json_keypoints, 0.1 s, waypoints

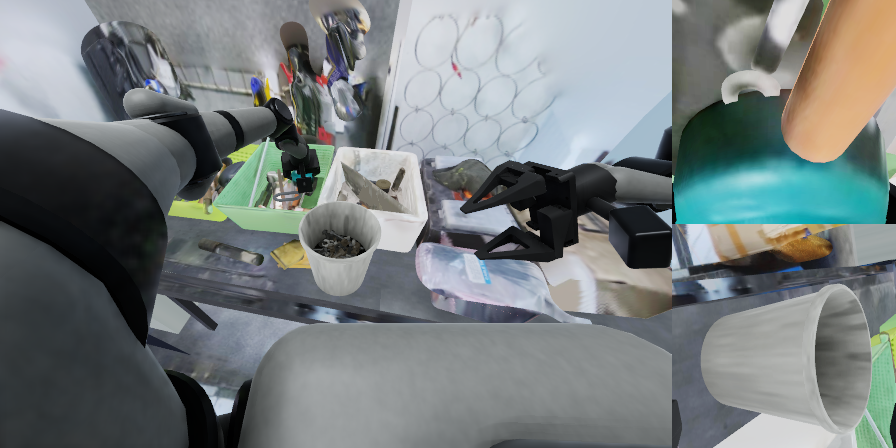R 256 -134 209, -15 87 -47, 28 49 83, 79. L 671 174 27, 41 10 -90, -22 98 1, 65. Base. Camera 62 59 424, 70 0 -72, 0 -100 0
{"right": {"points": [273.9, -238.8, 264.5, 242.5, -158.3, 167.6, 270.2, -109.9, 249.7]}, "left": {"points": [621.0, 162.0, 135.9, 661.5, 215.7, 27.7, 680.0, 132.4, 26.9]}, "base": [0.0, 0.0, 0.000]}

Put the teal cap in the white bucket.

{"right": {"points": [273.5, -239.6, 264.5, 241.9, -158.9, 167.7, 271.1, -110.5, 249.9]}, "left": {"points": [571.2, 142.9, 196.0, 615.8, 176.0, 87.3, 625.7, 132.1, 87.3]}}
